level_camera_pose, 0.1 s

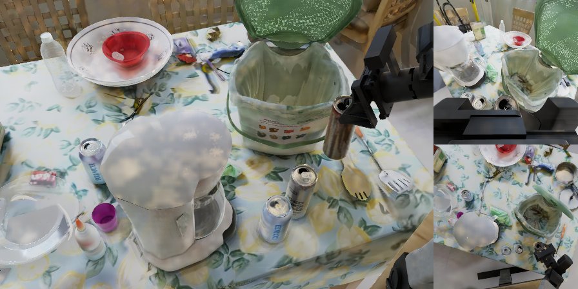R 269 594 552, -71 59 39, 47 -2 88, 53. Camera 866, 0 79 62, 100 0 0
R567649388429559539547498588053

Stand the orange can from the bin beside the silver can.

R565658385424557532538499593047
